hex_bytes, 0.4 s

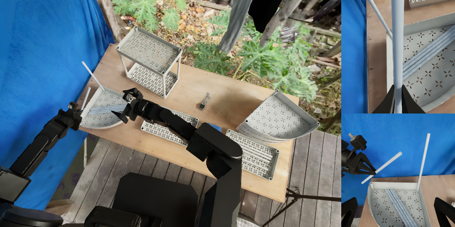R -226 758 323, -89 22 39, 40 0 92, 98. L -442 860 318, 19 66 72, 84 27 -47, 8. Camera 1026, -1 94 34, 100 1 0

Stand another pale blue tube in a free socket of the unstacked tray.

8008008008008008000147B470671E9CDA6A630FFF
